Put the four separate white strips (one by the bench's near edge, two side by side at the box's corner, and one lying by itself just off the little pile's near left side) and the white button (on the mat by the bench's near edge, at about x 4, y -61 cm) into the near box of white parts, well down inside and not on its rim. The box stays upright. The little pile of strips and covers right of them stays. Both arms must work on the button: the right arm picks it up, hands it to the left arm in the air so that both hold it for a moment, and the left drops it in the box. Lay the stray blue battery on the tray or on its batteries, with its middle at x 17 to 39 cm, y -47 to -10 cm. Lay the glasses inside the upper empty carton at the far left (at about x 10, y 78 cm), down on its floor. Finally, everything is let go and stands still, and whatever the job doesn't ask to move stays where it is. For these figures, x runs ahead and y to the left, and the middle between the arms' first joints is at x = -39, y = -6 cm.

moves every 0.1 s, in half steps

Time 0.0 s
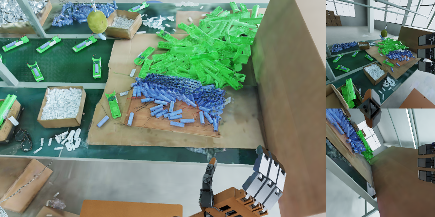C556 R554682312502534594400499502114e549682222 L321612327502561579588461528121e279631284

L502500504e500500500
R504502496 L509500518502496500500e500500500
R504502496 L516496535504490500500e498498498
R504502498 L523496553506486502500e496494496
L525500571510482504500e494492494
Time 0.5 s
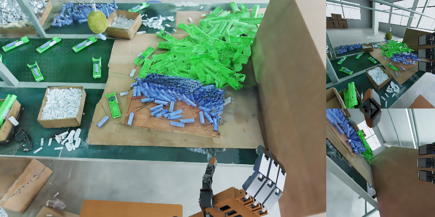C556 R554682312502534594400499502114e549682222 L325611335496559581585460533121e278630283

L524504587514476505500e492492492
L521510601518472509500e492490490
L514516613523472513500e490486491
L502520622529470519500e490484491
L488522625535468526500e489484489
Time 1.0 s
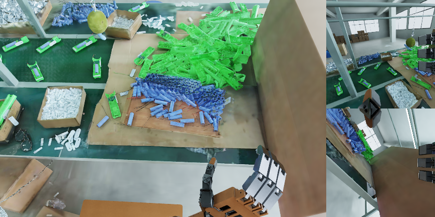C556 R554682312502534594400499502114e549682222 L329614367466535587579460547121e275626280

L476522625540470532500e487482487
L466516620546474538500e487480487
L459508610550478546500e487480485
L459498598553482551500e487478485
L462484582557488555500e487480483
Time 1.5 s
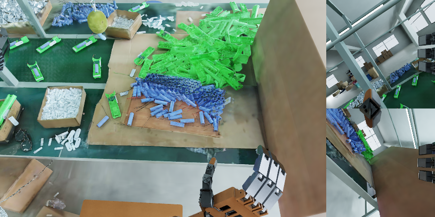C556 R554682312502534594400499502114e549682222 L319615397446474580583471547121e272621276

L471472563557494559500e487480481
L486464545555498561500e489478483
L503460526553504561500e489480483
L519458511551508562500e489480481
L530464497549510560500e491482482
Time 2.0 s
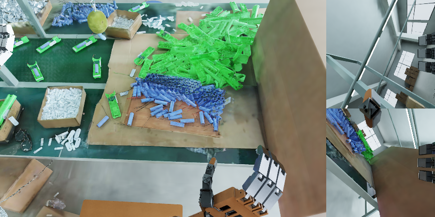C556 R554682312502534594400499502114e549682222 L319604406481415550593501537121e268615270

L541468484545512556500e491484482
L549476476541514550500e493484484
L551484471534514544500e493486486
L547490472530512539500e495488488
L541494474524512531500e496490490
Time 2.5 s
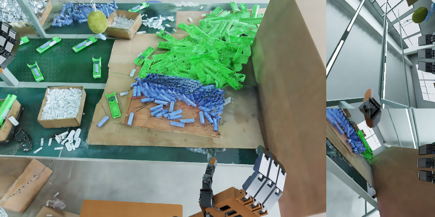C556 R554682312502534594400499502114e549682222 L331599399525405518590529531121e267611266

L531498478515508521500e498494494
L519500487509504512500e498498496
L508502496504502506500e500500500
hold
hold
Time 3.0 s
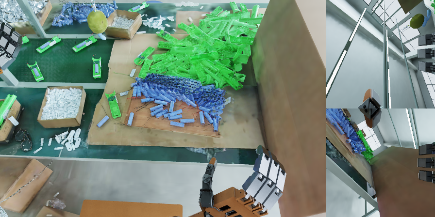C556 R554682312502534594400499502114e549682222 L335599396533406511589534530121e266610266

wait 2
L502502500e500500500
L504502498502502504500e500500500
L506502498508504510500e500502500
L508502498513504515500e500504500
L510506494513504519500e500502500
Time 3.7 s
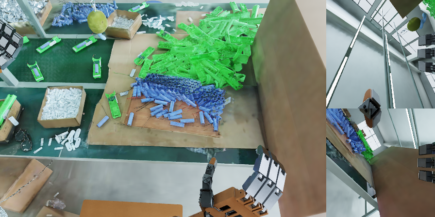C556 R554682312502534594400499502114e549682222 L336599395542409504586541530121e266610265

L514510491517504523500e500502498
L515516489521506529500e502504500
L519522487524506535500e500506498
L519528483524506535500e502506498
L525538479526508541500e500504498
